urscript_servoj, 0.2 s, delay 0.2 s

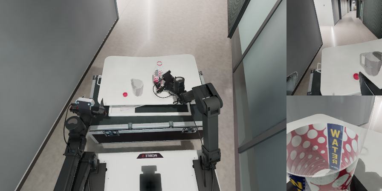R joints 15 124 62 47 -24 -5, 517 -85 63, 73 63 -26, 64 -76 -4, 62. L joints -4 23 20 1 5 7, 271 270 240, 99 -15 -5, -16 -98 -10, 88. Camera -161 13 904, 55 1 -83, -3 -100 -3
servoj([0.2642, 2.1593, 1.0809, 0.8239, -0.4200, -0.0845]) # right
rq_move(74) # right
servoj([-0.0698, 0.3979, 0.3565, 0.0205, 0.0904, 0.1177]) # left
rq_move(0) # left

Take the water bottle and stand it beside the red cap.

servoj([0.2399, 2.0928, 1.1331, 0.7395, -0.5354, -0.1174]) # right
rq_move(94) # right
servoj([-0.1179, 0.6262, 0.5825, -0.0493, 0.1926, 0.1497]) # left
